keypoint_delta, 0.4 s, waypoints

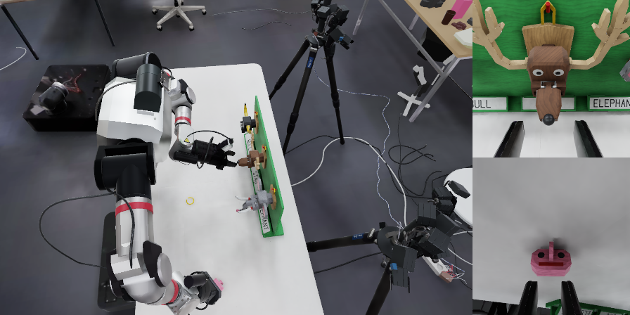R -92 1220 248, 34 90 27, -64 1 77, 22. L -20 1073 737, 85 51 10, 13 -2 -99, 48. Camera 1285, 0 82 57, 100 0 0

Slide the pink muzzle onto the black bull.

R493500497498503495494501503 L500500500501500495499500504
